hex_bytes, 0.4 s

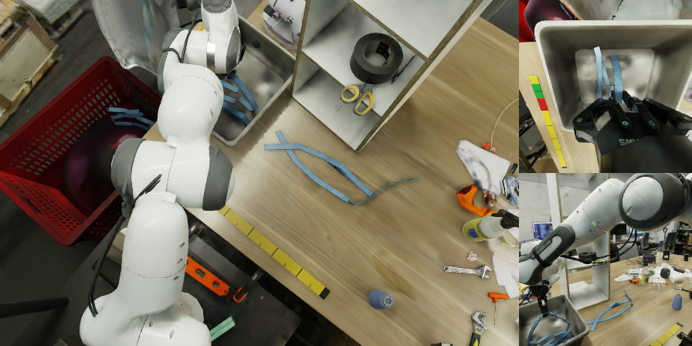R -84 1155 612, 1 100 0, 64 0 77, 19. Camera 1320, 1 97 24, 100 -1 0

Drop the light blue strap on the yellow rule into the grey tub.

8057FF7FA800800800FFF
